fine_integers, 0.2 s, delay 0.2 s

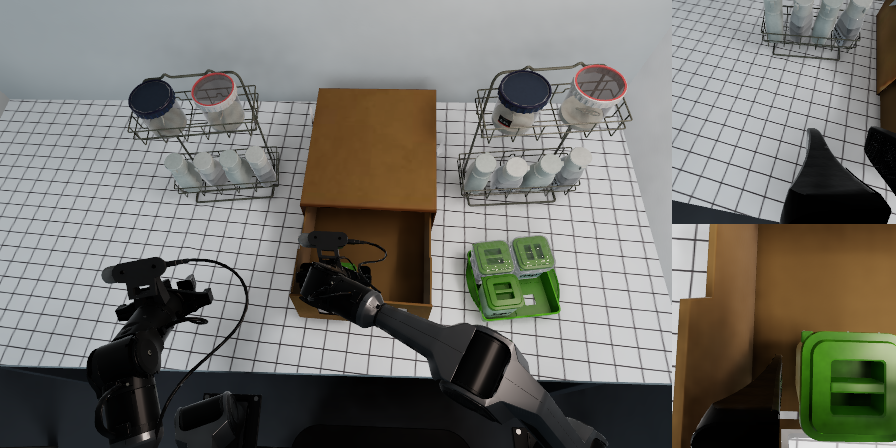R 293 106 84, 40 0 -92, 1 -100 0, 87. L 199 359 254, 68 19 -71, 27 -96 -1, 35. Camera 1 7 915, 44 12 -89, 10 -99 -9
29256,10638,8417,-30749,-155,-6410,8738,19926,35867,25392,-27836,-3721,-11476,3498

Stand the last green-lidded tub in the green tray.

29637,10369,8446,-30769,-45,-6410,4770,19910,35850,25394,-27849,-3735,-11474,3446
